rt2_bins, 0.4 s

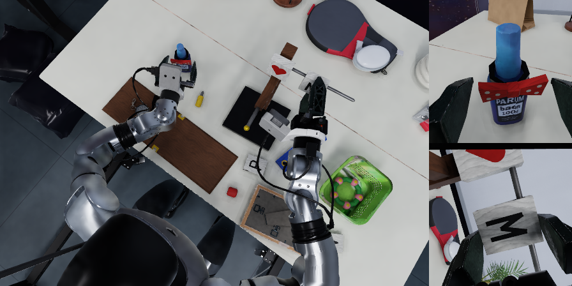R 437 -62 288, 90 44 0, -1 1 100, 56. L 396 260 96, 90 41 -17, 41 -91 -5, 68. Camera 137 -44 833, 18 13 -98, 59 -81 0

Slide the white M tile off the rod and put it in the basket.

0 132 89 128 128 128 128 88 128 128 128 128 128 128 40
